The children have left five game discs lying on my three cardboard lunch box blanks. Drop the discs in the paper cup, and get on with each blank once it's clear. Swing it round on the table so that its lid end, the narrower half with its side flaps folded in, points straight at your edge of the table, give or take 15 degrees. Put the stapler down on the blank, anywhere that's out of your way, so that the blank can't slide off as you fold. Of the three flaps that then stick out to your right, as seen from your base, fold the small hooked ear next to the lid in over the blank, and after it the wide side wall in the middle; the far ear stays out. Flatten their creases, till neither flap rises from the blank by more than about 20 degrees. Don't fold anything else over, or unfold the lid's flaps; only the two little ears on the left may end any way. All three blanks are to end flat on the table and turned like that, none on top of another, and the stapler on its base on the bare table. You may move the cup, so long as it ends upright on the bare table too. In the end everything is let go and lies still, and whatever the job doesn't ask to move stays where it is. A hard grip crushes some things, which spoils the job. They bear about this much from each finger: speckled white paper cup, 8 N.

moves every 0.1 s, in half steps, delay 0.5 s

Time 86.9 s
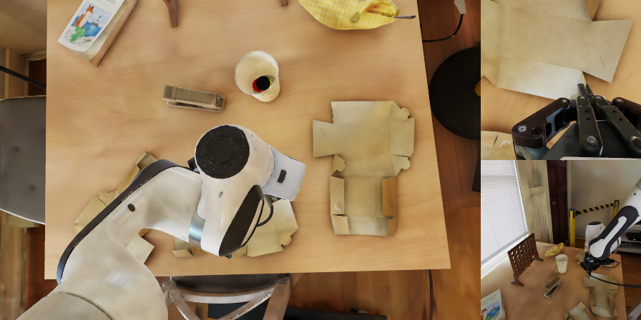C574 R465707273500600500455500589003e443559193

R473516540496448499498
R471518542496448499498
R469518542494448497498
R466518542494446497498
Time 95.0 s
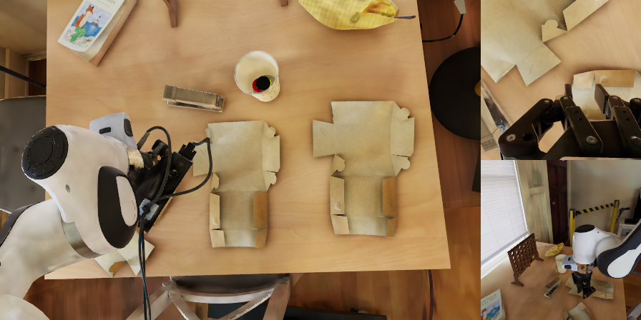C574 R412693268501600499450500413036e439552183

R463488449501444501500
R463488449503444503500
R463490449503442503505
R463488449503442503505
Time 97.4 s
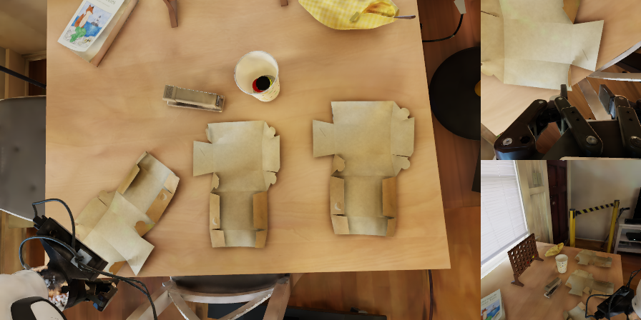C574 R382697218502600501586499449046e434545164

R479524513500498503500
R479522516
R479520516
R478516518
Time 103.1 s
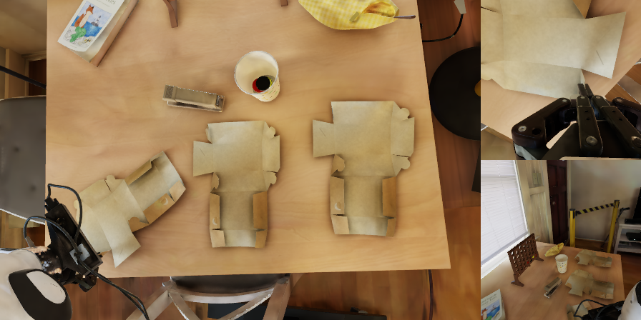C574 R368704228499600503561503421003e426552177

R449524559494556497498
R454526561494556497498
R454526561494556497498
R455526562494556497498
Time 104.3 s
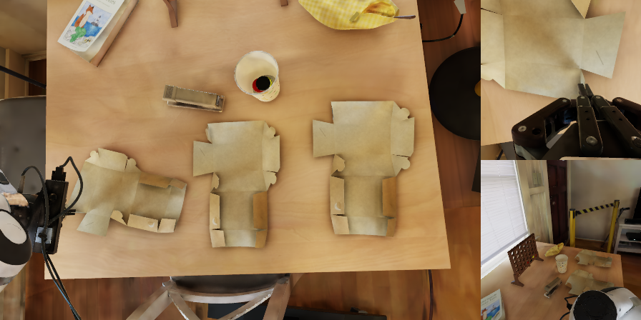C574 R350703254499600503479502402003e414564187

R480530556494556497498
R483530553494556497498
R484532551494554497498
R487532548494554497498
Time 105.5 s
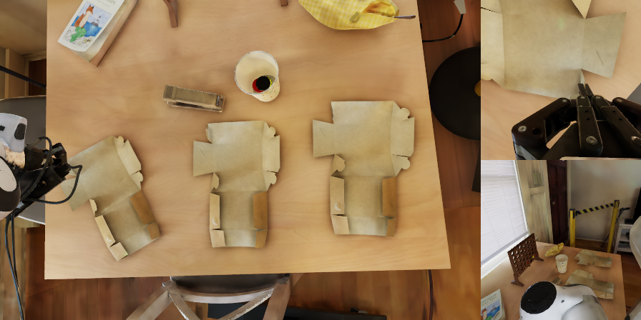C574 R347703279499600502416501446003e406577194

R499530507494526497498
R500530508493530499498
R502530510493534499498
R500530506493524496498
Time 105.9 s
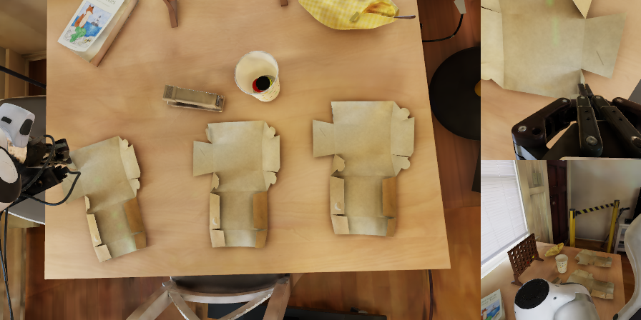C574 R347703283499600502406500465003e405579195

R497530500493516496498
R493532496494508497498
R491532495494504497498
R493530493494504497498
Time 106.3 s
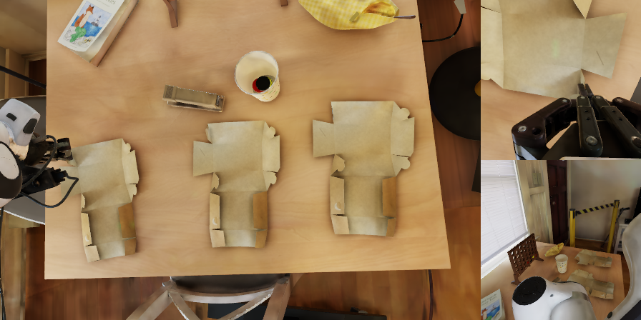C574 R348703285499600502402499478003e405580195

R494530494494504497498
R496526496
R496520499
R497510500
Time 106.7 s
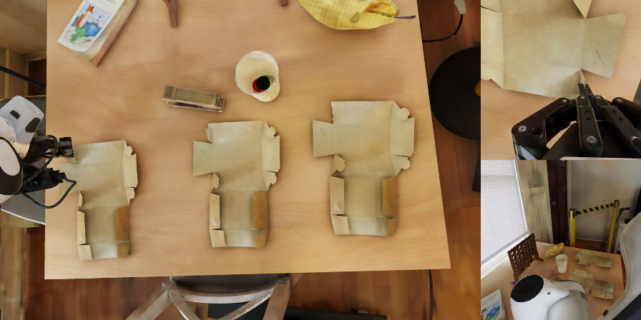C574 R348703286499600502401499483003e404581196

hold
hold
hold
hold
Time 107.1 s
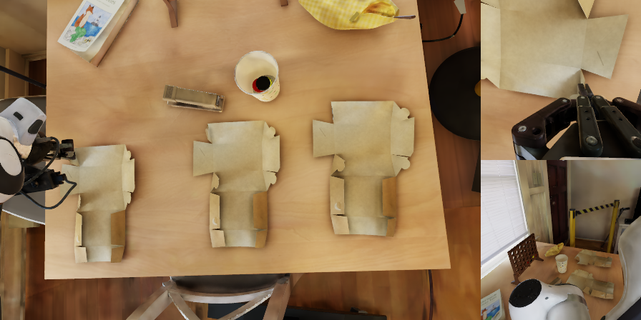C574 R348707285500600500401500485003e403583196

R501500499500500500528
R501500499500500500528
R501500499500500500526
R501498499500500500516
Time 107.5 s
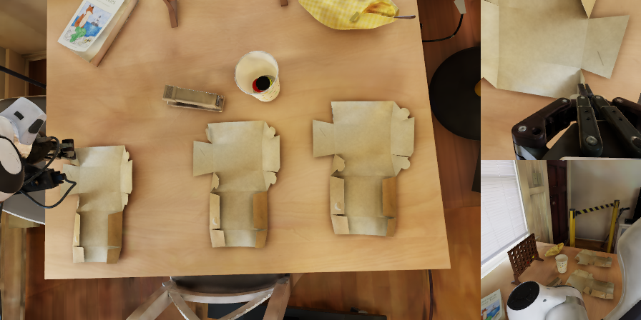C574 R347707286500600499401500485003e402584196

R500496500500500500507
R500496500
R500496500
R500496500
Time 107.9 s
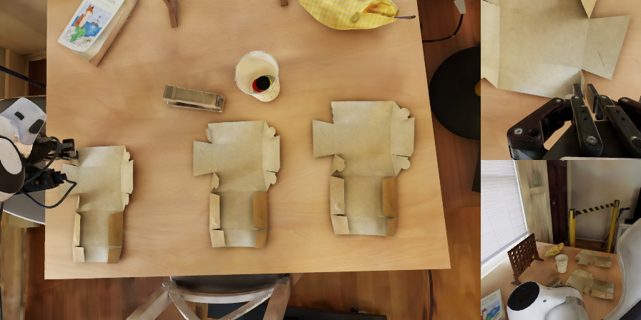C574 R348708285501600499401500485023e402585196

R500496500
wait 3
R501468499
R501438499
R518414504500492500500
R537398508500484500500
R565422515500472497500
R590454519500462497500
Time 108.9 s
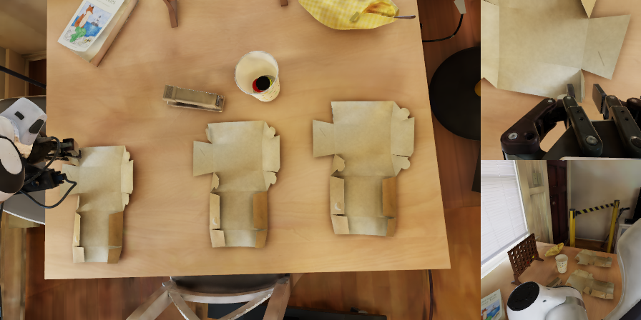C574 R347707286500600499401500485030e403584196

R589482513499464499500
R594500514499462499507
R591504515499458499507
R574502512500462500506
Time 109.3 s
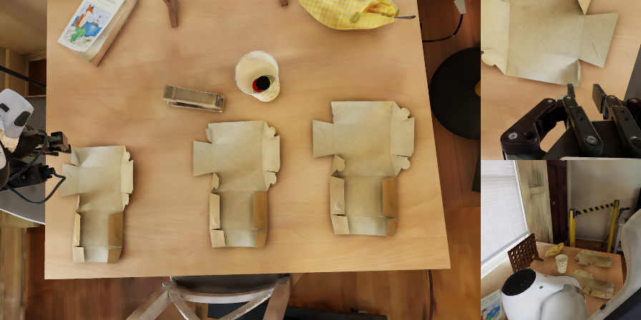C574 R349694289500600500402500481030e405579195

R574500515500460500500
R577498518501456501500
R567496514501460501500
R573496516502458504506
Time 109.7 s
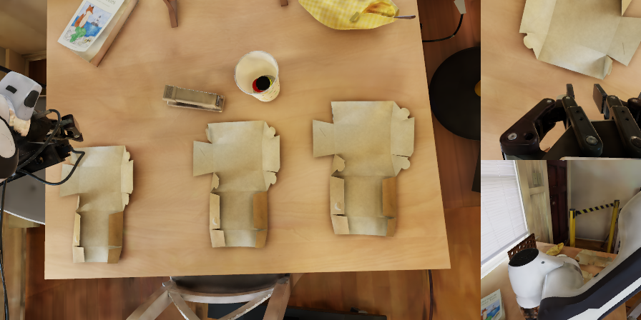C574 R362692293501600499406501465037e410576196

R577496521502456504506
R568496518503460503500
R573498522503460503500
R576498522503456503500
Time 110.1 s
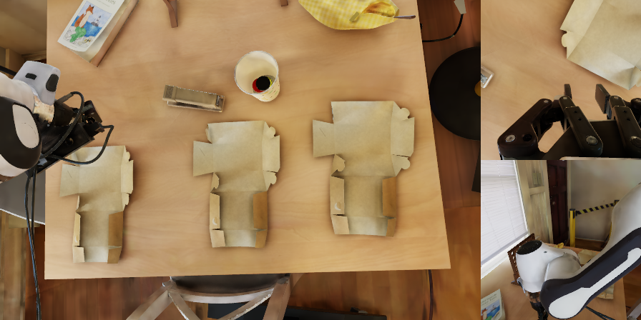C574 R374693297502600499414501449037e415575198

R564498520503460503500
R570498522504460504505
R574496524504456504505
R563496521504460501500
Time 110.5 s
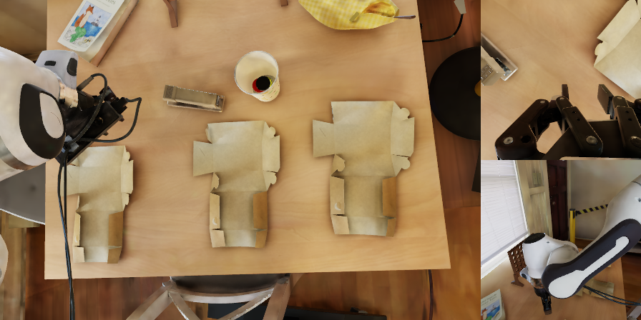C574 R384693300502600498423500436044e420574200

R569496524504460501500
R573496528504456501500
R562496525503460503500
R567496531504460504506
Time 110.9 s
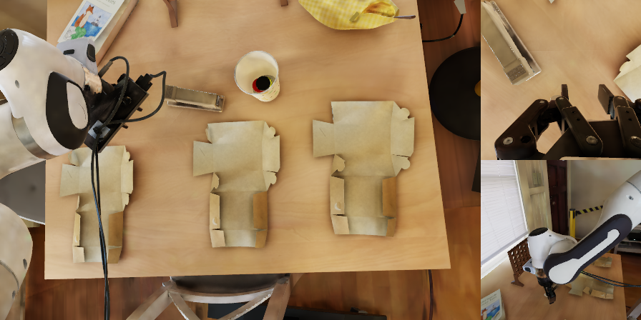C574 R396693304501600498438499422049e425574203

R566496532504460504506
R562498531503462503505
R542500526504472501500
R529512522503476500500
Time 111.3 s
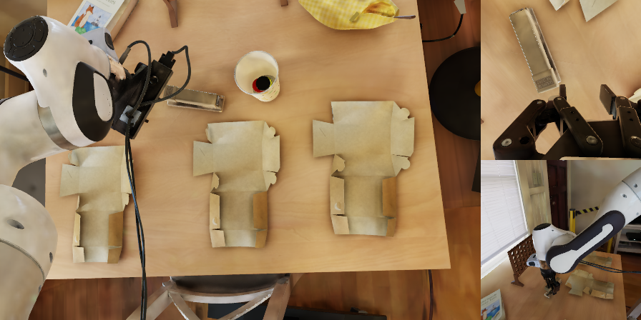C574 R406693307502600498451499413049e430574204

R517522519501480501500
R515528519501480501500
R516530521501482501500
R516528521504484501500
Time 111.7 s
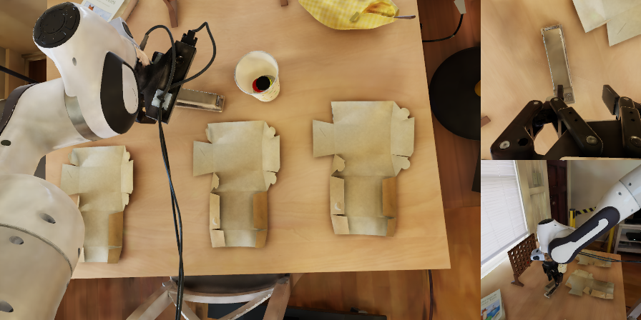C574 R417692311501600499465499406055e435574205

R515524522504486501500
R512522522504488501500
R511520524506488503500
R511520524506488503500
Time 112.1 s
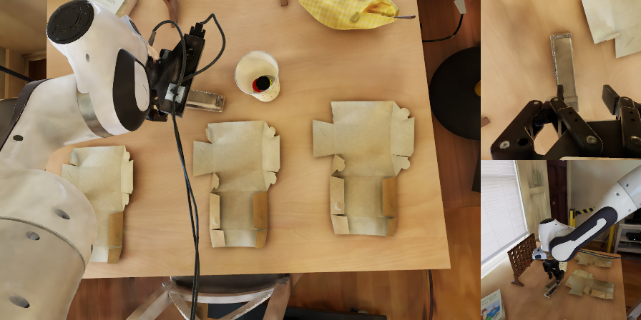C574 R421694311501600498473498404055e437575207

R506518522506490503500
R505514521504490501500
R501510520504492501500
R498508520506492503500
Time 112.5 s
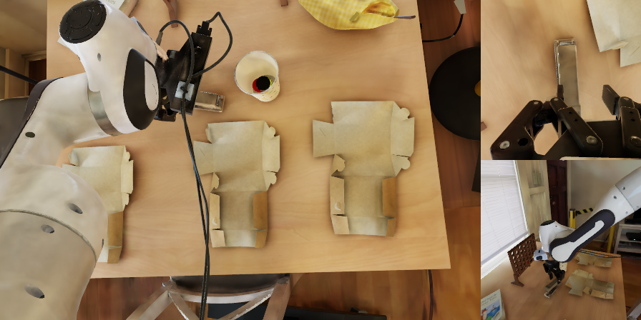C574 R423696312501600498476498403055e438577208

R498508517504494501500
R500508517504494501500
R500508514504494501500
R500508511
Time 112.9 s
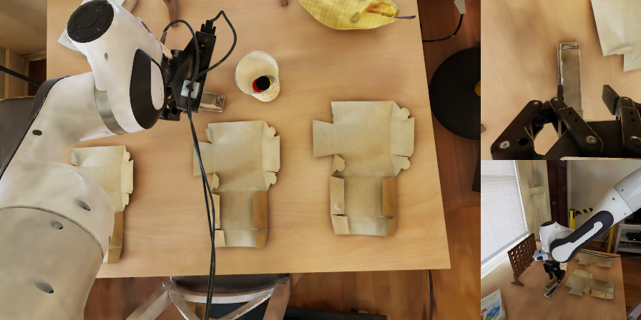C574 R424698312501600498478498402055e438578208

R500504506
hold
hold
hold
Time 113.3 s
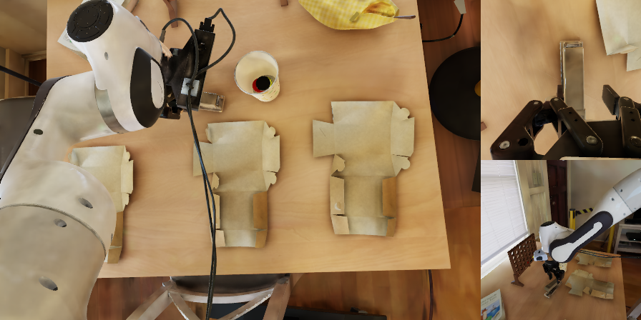C574 R424698314501600499480499402055e439579209

hold
hold
hold
R500510500
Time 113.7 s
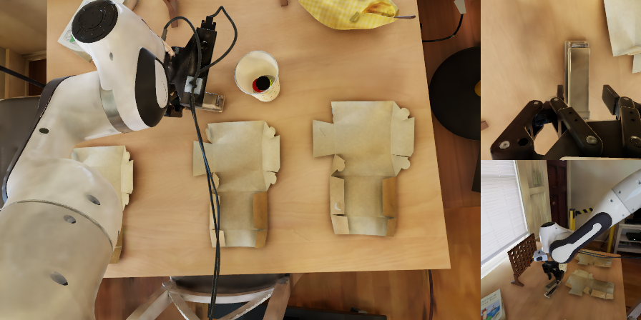C574 R424699315500600500481500402055e439579210

R499520501
R496530502
R496538504
R494542506
R493540507
R495528509
R496516507
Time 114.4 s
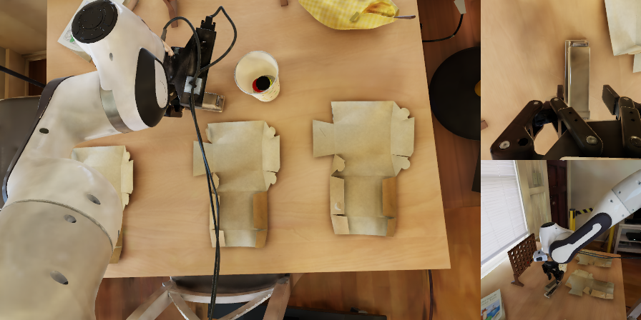C574 R424700315500600500482500402055e439580210

R497508506
R497502506
R497502503501502499460
R497502503501502499460
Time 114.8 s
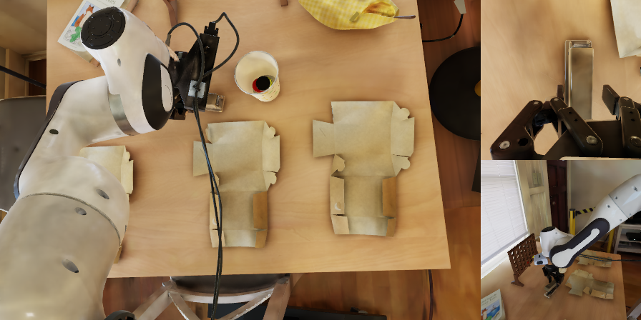C574 R423706315500600499482499402055e439583211

R497502503500502500460
R499502501500502500460
R499502501500502500468
R499502499500502500471
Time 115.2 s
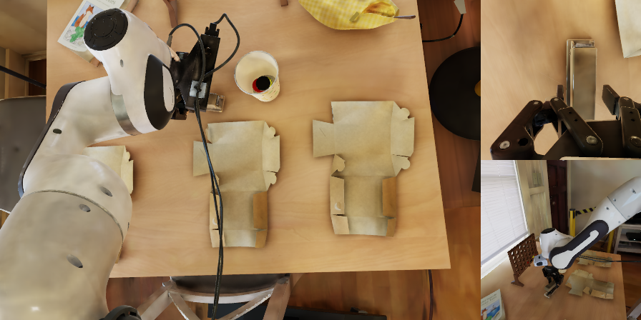C574 R423706315500600500482500402053e439584212

R499502499500502500471
R499502499500502500471
hold
hold
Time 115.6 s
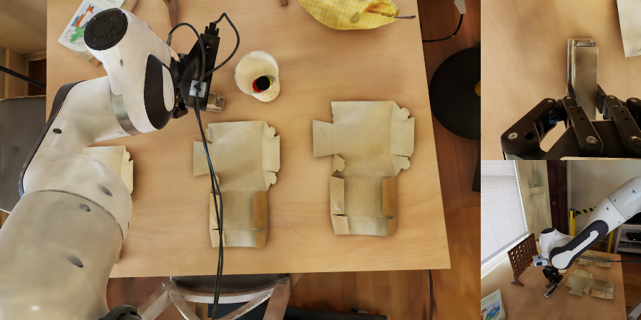C574 R423706316500600500482500402030e439584212

hold
hold
R500472500
R500442500
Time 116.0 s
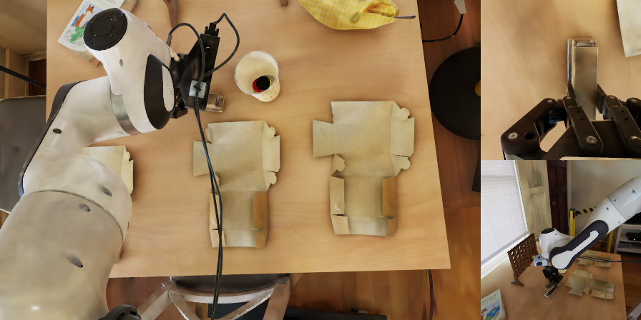C574 R423706315500600500481500402030e439584212

R490414488499506499490
R482388472499512499490
R469400443496524499490
R460422418496532499490
R464450408494532500490
R461468399494534500490
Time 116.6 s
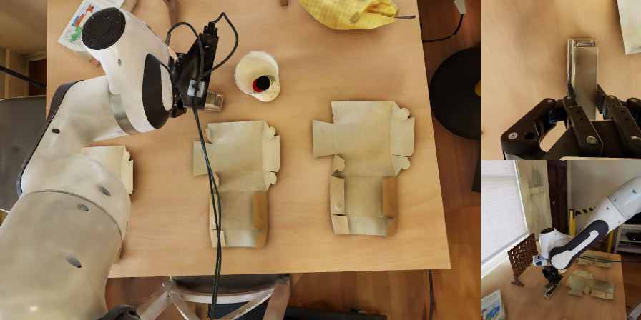C574 R422704317500600501480501402030e438582211

R461474399497536500490
R467476410499534501490
R464474408500536500490
R461472408501538501490
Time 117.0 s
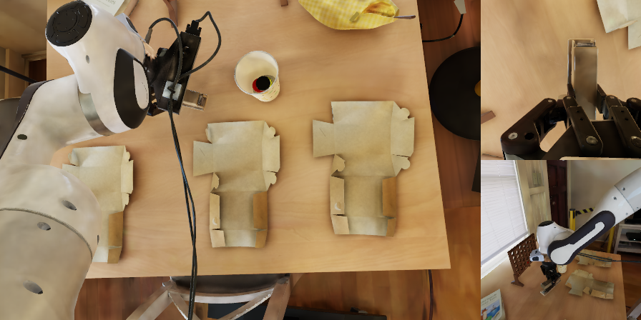C574 R416695314500600502469502405030e436577207

R465470415501534501490
R464470410500536503490
R461470408500538503490
R467472416500534503490
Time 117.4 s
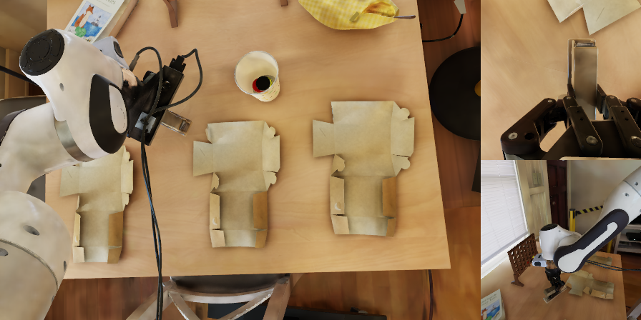C574 R407695302501600500451500413030e432570201

R464472413499534501490
R461472410499538501490
R465472417501534501490
R462474415501536501490
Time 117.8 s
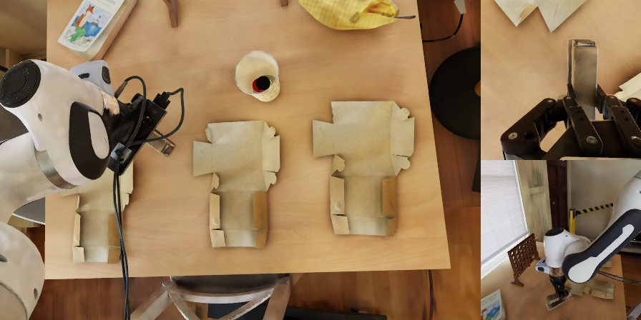C574 R399694292501600500436501423030e429565196

R461474410501538501490
R468474417500534503490
R464474416500534503490
R461472413500538503490
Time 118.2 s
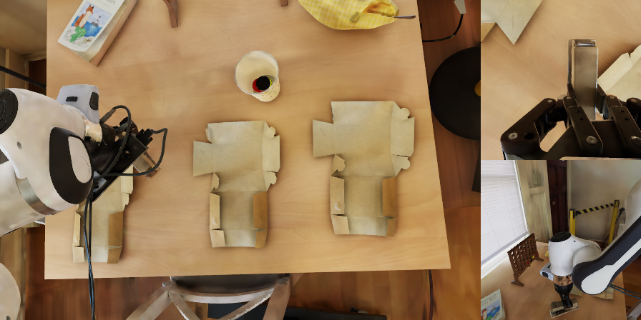C574 R391694282501600499423501436030e426562191

R468474420500534503490
R464474416500534503490
R462474415500538503490
R468474423500534503490
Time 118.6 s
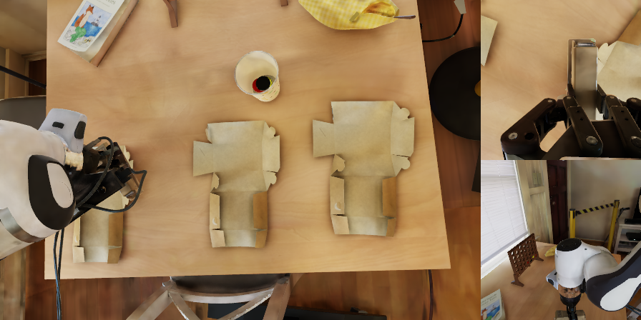C574 R383694272501600500413501451030e423559186

R464474419500534503490
R465476420500534503490
R470476424500534503490
R484476441500524503490
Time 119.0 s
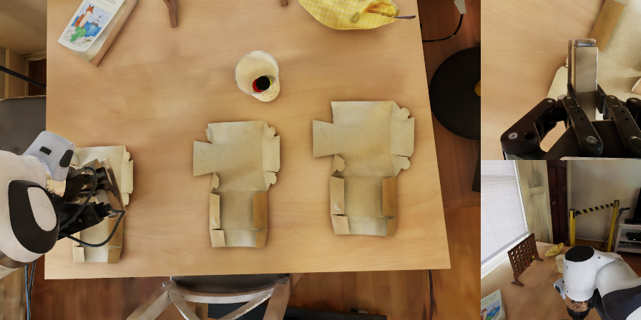C574 R377694263501600500406501465030e421557181

R492486454499518501490
R499494463499514501490
R501500467499512501490
R501504470500512503490
